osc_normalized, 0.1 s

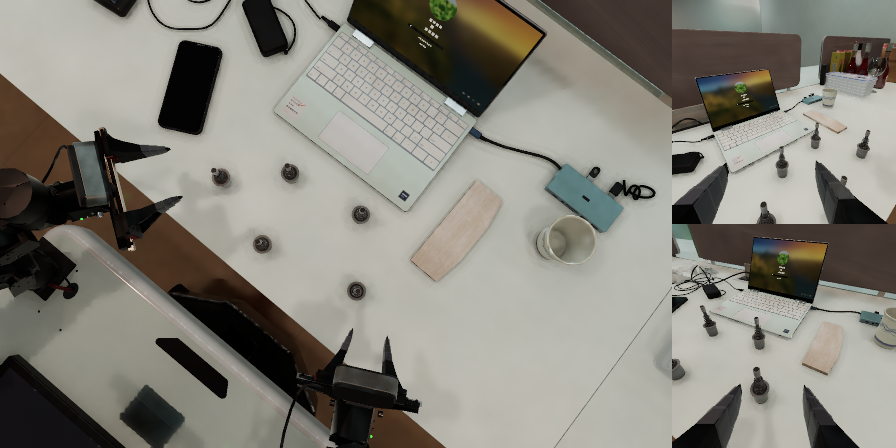R 265 -194 137, 86 42 -28, 44 -90 0, 48. L 271 166 195, 82 -57 -6, -57 -82 0, 68. Camera 294 -110 889, 10 7 -99, 62 -78 0

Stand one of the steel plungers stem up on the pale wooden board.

[0.008, 0.032, -0.071, -0.006, 0.035, 0.075, -0.07, 0.014, -0.087, 0.000, -0.002, 0.001, -0.094, -0.40]
